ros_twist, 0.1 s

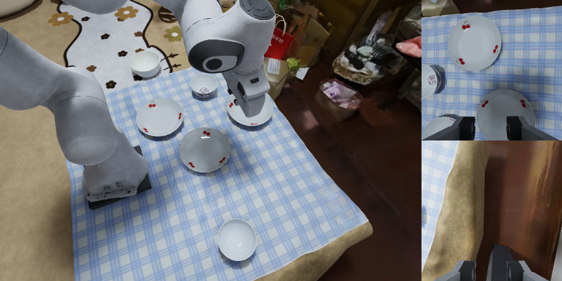R 320 -279 258, -4 5 -100, 27 -96 -6, 27. L 386 391 262, 0 14 -99, 4 -99 -14, 28. Camera 151 -3 774, 19 47 -86, 93 -37 0

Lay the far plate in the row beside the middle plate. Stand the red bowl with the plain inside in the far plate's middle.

right_twist: {linear: {x: -0.007, y: 0.130, z: -0.065}, angular: {x: 0.08, y: 0.03, z: 0.30}}
right_gripper: {position: 0.030}
left_twist: {linear: {x: 0.069, y: -0.007, z: -0.075}, angular: {x: 0.15, y: 0.01, z: 0.06}}
left_gripper: {position: 0.030}
